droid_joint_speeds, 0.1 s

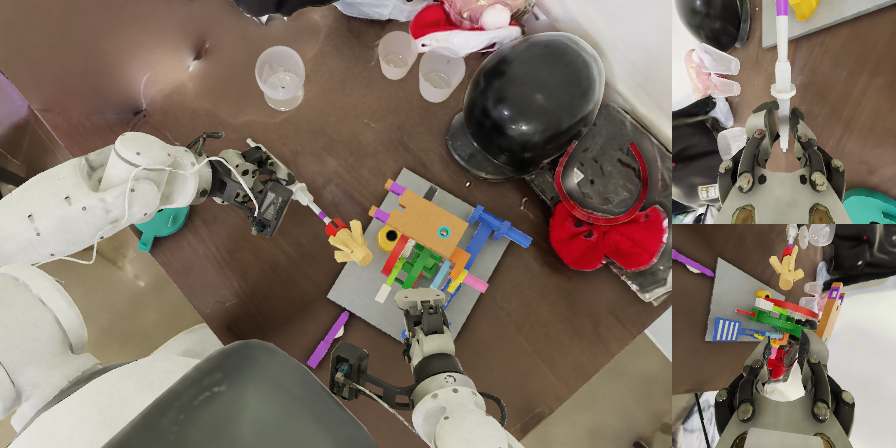R joints 31 -39 -37 -139 -66 -10 32, 328 -22 236, 41 61 -67, 53 44 73, 37. L joints 113 -49 -93 -122 107 -38 -11, 347 249 89, 61 -42 -67, -79 -23 -57, 14. Camera 203 -3 1264, 13 12 -98, 69 -72 0

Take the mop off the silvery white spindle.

[0.10, 0.01, 0.05, 0.04, 0.00, -0.13, -0.26, 0.68, -0.05, 0.34, 0.08, 0.08, -0.34, 0.17, 0.10, 1.00]
